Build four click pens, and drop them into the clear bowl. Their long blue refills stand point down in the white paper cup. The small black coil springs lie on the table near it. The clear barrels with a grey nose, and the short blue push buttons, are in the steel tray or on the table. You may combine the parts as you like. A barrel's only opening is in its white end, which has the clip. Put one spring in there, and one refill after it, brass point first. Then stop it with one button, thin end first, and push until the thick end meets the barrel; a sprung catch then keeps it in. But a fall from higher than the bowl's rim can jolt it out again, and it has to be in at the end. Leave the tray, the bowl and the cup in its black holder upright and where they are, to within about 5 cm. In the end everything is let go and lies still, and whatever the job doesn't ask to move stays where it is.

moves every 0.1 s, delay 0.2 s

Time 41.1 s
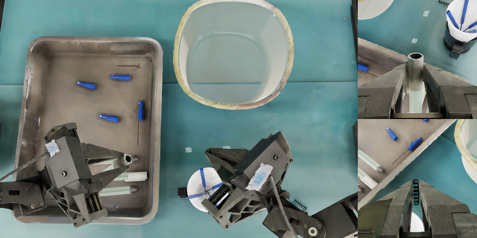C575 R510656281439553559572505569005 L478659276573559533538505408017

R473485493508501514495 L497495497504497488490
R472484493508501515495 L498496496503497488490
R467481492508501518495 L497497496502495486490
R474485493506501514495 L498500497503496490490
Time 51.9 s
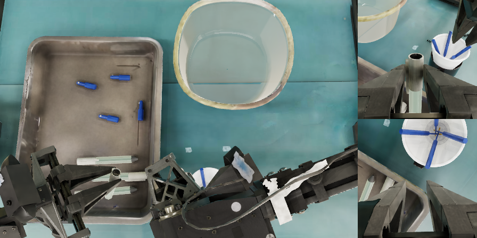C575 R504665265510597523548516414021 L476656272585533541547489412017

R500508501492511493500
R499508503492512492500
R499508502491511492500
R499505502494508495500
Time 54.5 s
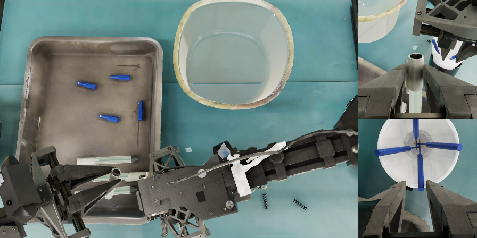C575 R506677266524597509535500406021 L476656272585533541547489412016

R505499498
R505499498
R505499499
R505499498
R503498498
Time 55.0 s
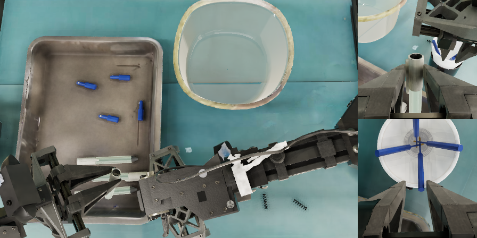C575 R506677266524597509535500406021 L476656272585533541547489412016

R502499498
R501499498
R500498499
R500498499500500500478
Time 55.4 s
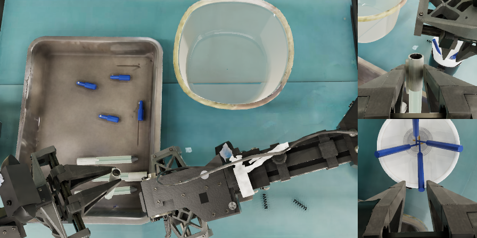C575 R507677266524597509536500407021 L476656272585533541547489412016

R500498500500500500478
R500499500500500500491
R499498500500500500495
R499499500500500500495
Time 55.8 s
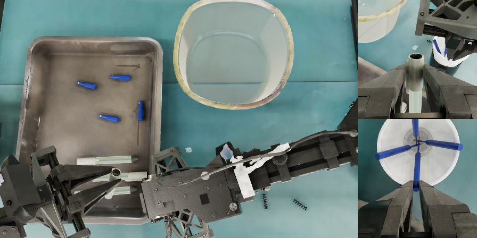C575 R507677266524597509536500407005 L476656272585533541547489412016

R499500500500500500495
R495492498
R492484497
R488472495
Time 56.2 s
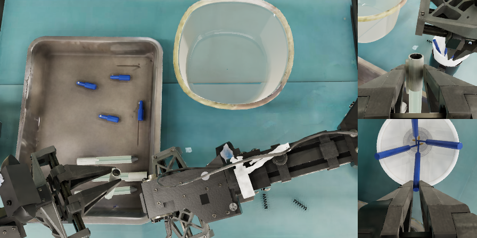C575 R507675265524597509536500407005 L476656272585533541547489412016

R486465494
R488456495498499505495
R491450496497499510495
R494456497497499512495
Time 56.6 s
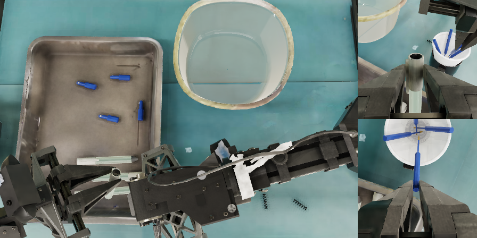C575 R503661264521597509537500407005 L476656272585533541547489412016

R496462498497499512495
R497480499498499507495
R498491500499500504495
hold
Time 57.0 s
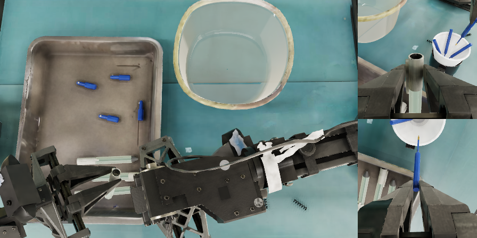C575 R502650263510599506537502407005 L476656272585533541547489412016

hold
hold
hold
hold
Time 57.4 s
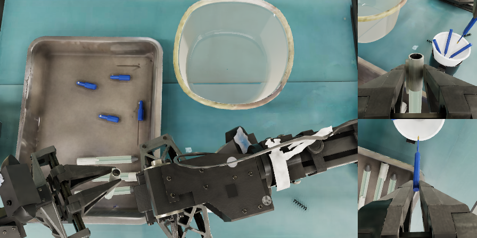C575 R501650263508599505537502407005 L476656272585533541547489412016

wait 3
R496495503498500503495
R492490507495499507495
R487482513492499513495
R483478519490500516495
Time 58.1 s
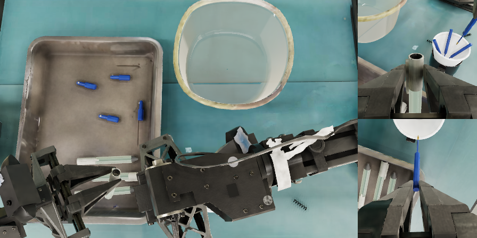C575 R500649263505600503539501408005 L476656272585533541547489412016

R480476522488501518495
R480476521488501518495
R480476519488502518495
R480476519488502518495
